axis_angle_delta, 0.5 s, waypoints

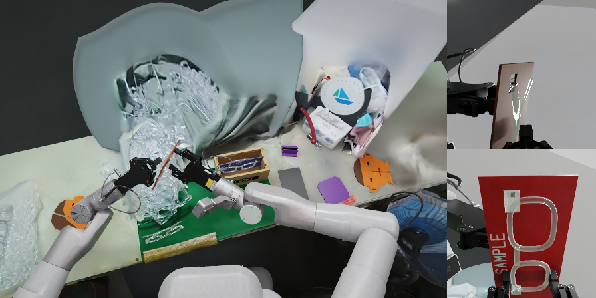R 442 105 327, 53 82 19, 50 -49 72, 46. L 432 151 349, 36 -85 38, 72 51 47, 0. Camera 73 -12 1133, 44 -2 -90, -6 -100 -1

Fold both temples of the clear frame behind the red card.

right position: 0.0 0.0 0.0; rotation: 0.34 -0.42 -0.84 0.1; gripper: 0.0
left position: -0.2 0.7 -0.6; rotation: 0.61 0.70 -0.38 0.2
